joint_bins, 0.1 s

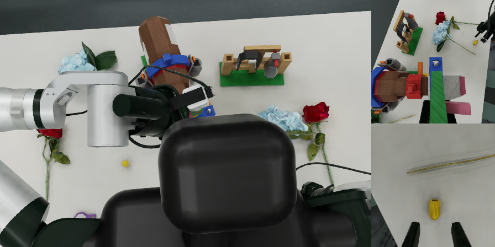R joints -13 -85 79 -119 11 23 -52, 48 -312 58, 11 23 -97, 91 -41 0, 40. L joints -95 71 -61 -140 86 61 69, 255 22 398, 12 -50 -86, -97 -24 0, 10. Camera 60 26 1192, 22 -2 -98, -8 -100 0

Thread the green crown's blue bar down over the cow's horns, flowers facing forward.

128 128 128 128 128 128 128 117 130 127 127 128 125 127 128 0
